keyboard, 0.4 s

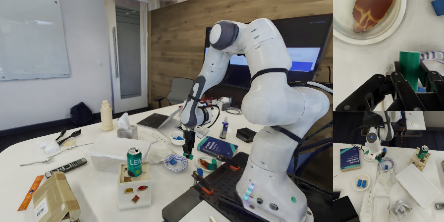R 161 581 839, 4 99 -14, -52 -10 -85, 29. Camera 650, 1 34 94, 100 -4 0

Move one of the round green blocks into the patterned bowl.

> a51 f7 s21 e7 l4 x29
